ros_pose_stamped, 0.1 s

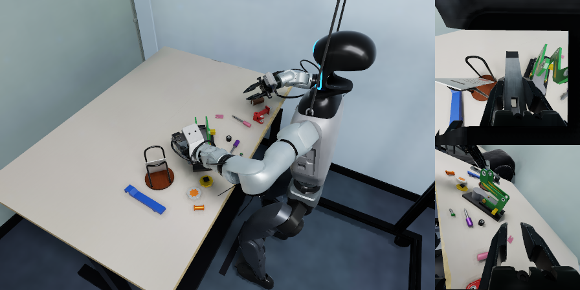R 274 -130 161, 62 74 -24, 73 -44 52, 23. L 330 196 138, 79 -37 -49, -44 -90 -2, 30. Camera -94 711 843, 35 -59 -73, -86 -52 1
right_pose: {position: {x: 0.2744, y: -0.1299, z: 0.1613}, orientation: {x: -0.594, y: -0.519, z: -0.608, w: 0.094}}
right_gripper: {position: 0.0229}
left_pose: {position: {x: 0.3299, y: 0.1962, z: 0.1380}, orientation: {x: 0.840, y: -0.200, z: 0.493, w: 0.104}}
left_gripper: {position: 0.0300}

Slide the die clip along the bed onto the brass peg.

right_pose: {position: {x: 0.2734, y: -0.1230, z: 0.1543}, orientation: {x: -0.573, y: -0.537, z: -0.619, w: 0.032}}
right_gripper: {position: 0.0220}
left_pose: {position: {x: 0.3257, y: 0.1764, z: 0.1819}, orientation: {x: 0.826, y: -0.220, z: 0.504, w: 0.122}}
left_gripper: {position: 0.0000}
